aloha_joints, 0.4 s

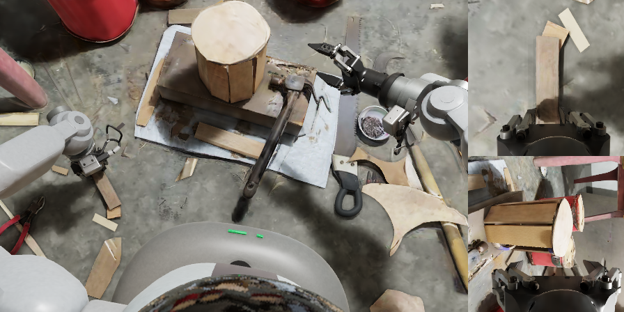R joints 12 38 -72 84 -25 23 6, 575 -54 378, 38 82 -42, 18 38 91, 95. L joints 37 -33 38 -69 43 -21 48, 280 455 17, -12 5 -99, -71 69 13, 36. Camera 118 19 1265, 23 5 -97, 22 -98 0
[0.647, -0.572, 0.666, -1.198, 0.745, -0.368, 0.845, 0.37, 0.216, 0.670, -1.251, 1.467, -0.435, 0.410, 0.099, 0.99]

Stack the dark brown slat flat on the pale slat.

[0.640, -0.480, 0.648, -1.333, 0.696, -0.350, 0.908, 0.00, 0.216, 0.670, -1.251, 1.467, -0.435, 0.410, 0.099, 1.00]
